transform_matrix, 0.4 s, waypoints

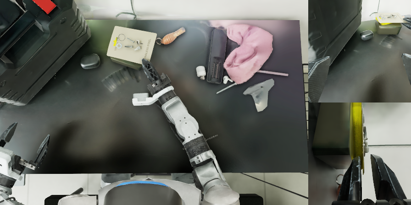R 363 15 59, 84 54 -2, 2 0 100, 11. L 161 290 153, 90 -35 -28, -35 -94 4, 82. Camera 148 -3 881, 12 -1 -99, 0 -100 1
right matrix: -0.537 0.022 0.844 0.363 0.844 0.000 0.537 0.015 0.011 1.000 -0.019 0.059; gripper: 0.011
left matrix: 0.274 -0.348 0.897 0.161 -0.058 -0.937 -0.346 0.290 0.960 0.042 -0.277 0.153; gripper: 0.082

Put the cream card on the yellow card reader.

right matrix: -0.537 0.022 0.844 0.349 0.844 0.001 0.537 0.005 0.011 1.000 -0.019 0.059; gripper: 0.014
left matrix: 0.274 -0.348 0.897 0.161 -0.059 -0.936 -0.346 0.290 0.960 0.042 -0.277 0.153
